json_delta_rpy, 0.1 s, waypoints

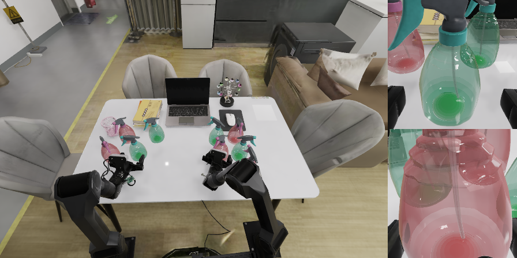R 410 -168 41, 87 -35 -34, -37 -93 0, 84. L 391 285 90, 94 -18 -29, -18 -98 1, 89. Camera -115 0 864, 66 -3 -75, -5 -100 0

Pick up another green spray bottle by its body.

{"right": {"position": {"x": -0.1, "y": -1.2, "z": 1.8}, "rotation": {"roll": -0.3, "pitch": -0.1, "yaw": 0.1}, "grip": 1.00}, "left": {"position": {"x": 27.0, "y": -1.1, "z": -23.3}, "rotation": {"roll": 0.1, "pitch": 0.0, "yaw": 0.4}, "grip": 1.00}}
